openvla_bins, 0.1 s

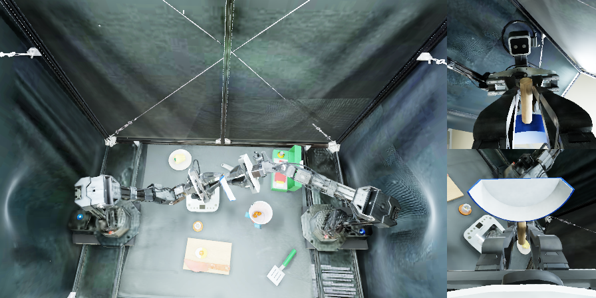R 11 117 997, -89 24 39, -38 -86 -35, 14. L -6 111 1030, 92 -39 -8, -39 -85 -36, 14. Camera 1263, 3 -43 -90

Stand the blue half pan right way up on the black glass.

127 127 128 128 128 128 0 128 128 128 128 128 128 192
